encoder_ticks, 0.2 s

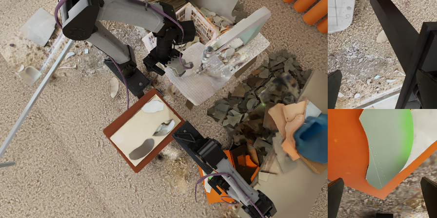R joints -90 190 86 20 -1 -2, 2 -498 -416, 2 -10 -99, -100 -3 -2, 87. L joints -29 73 39 -63 14 54, 107 156 56, -22 -15 -96, -96 -11 24, 84. Camera -91 -108 747, 12 13 -98, 74 -68 0
1021,4213,3029,2277,2034,2026,87,1718,2884,2495,1329,2207,2668,84

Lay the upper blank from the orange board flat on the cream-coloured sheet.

1012,4259,3062,2280,2048,2053,87,1718,2884,2495,1329,2207,2668,84
